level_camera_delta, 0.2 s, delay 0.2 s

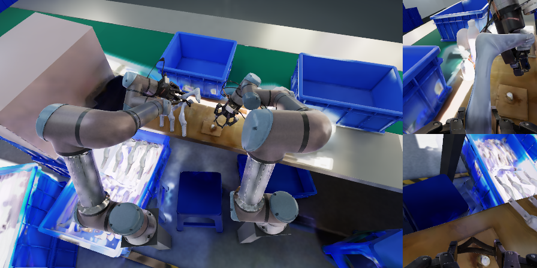R 90 962 679, -48 85 -21, -76 -28 59, 51. L -106 870 789, 78 60 18, 9 18 -98, 36. Camera 1066, -1 85 53, 100 1 0

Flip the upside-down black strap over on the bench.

R464468497511477523490 L500500500500500500484
